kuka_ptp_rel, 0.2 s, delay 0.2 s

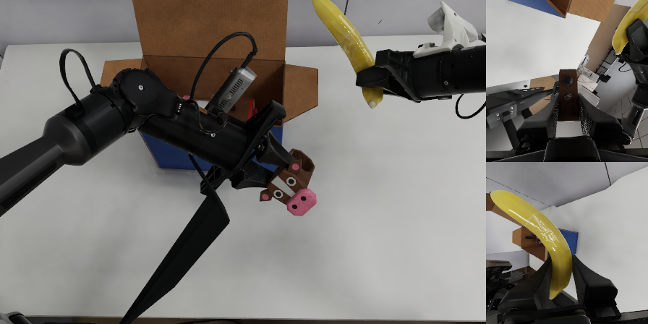R joints -4 91 -67 53 58 -25, 372 -177 259, 34 67 -67, 8 -72 -68, 31. L joints -34 95 -70 -58 59 -24, 226 -40 266, -17 -79 -59, 39 -61 70, 30. Camera -11 -21 851, 40 5 -92, 1 -100 -5

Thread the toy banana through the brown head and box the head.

R: PTP_REL {A1 2.22, A2 -4.66, A3 4.81, A4 2.02, A5 -1.03, A6 5.39}
R: GRIP(0.0)
L: PTP_REL {A1 2.59, A2 -0.39, A3 0.21, A4 -3.29, A5 -0.45, A6 -4.31}
L: GRIP(0.0)
